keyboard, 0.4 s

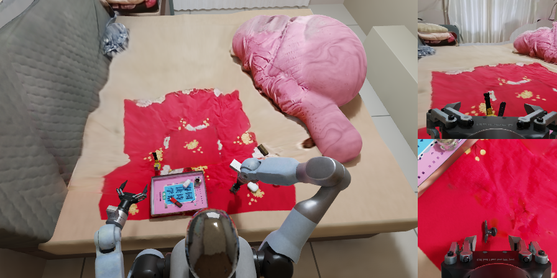R 149 1261 537, -14 98 11, 61 -1 79, 54. L -352 1116 506, 18 28 94, 98 0 -19, 103. Camera 1322, 0 83 56, 100 0 0

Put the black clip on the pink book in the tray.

R> a5 f36 w5 e1 x4
